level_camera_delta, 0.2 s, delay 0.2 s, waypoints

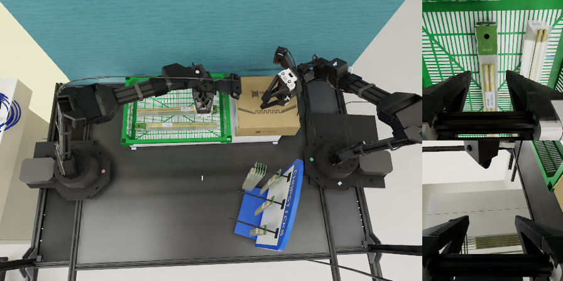R 161 781 396, -85 12 -51, 11 99 5, 56. L -26 904 444, 0 100 0, 3 0 -100, 41. Camera 1032, 0 95 33, 100 0 0

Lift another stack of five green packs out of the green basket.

R500500500500500500501 L492512500500498500501
